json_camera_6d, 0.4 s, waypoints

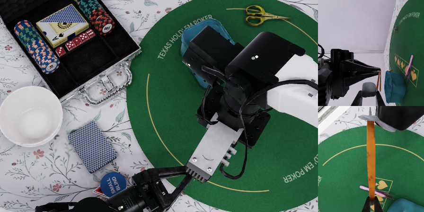R 110 51 796, -9 43 90, -84 -52 17, 5. L 47 111 756, 86 -46 22, -5 36 93, 17. Camera 879, 5 -36 -93
{"right": {"position": [0.110, 0.051, 0.796], "rotation": [-0.537, 0.738, -0.409, -0.839, -0.517, 0.171], "gripper": 0.005}, "left": {"position": [0.047, 0.111, 0.756], "rotation": [0.505, 0.813, -0.289, -0.048, 0.360, 0.932], "gripper": 0.017}}

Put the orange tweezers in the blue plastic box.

{"right": {"position": [0.121, 0.034, 0.790], "rotation": [-0.569, 0.729, -0.381, -0.816, -0.560, 0.147], "gripper": 0.001}, "left": {"position": [0.047, 0.111, 0.757], "rotation": [0.499, 0.815, -0.294, -0.049, 0.365, 0.930], "gripper": 0.015}}
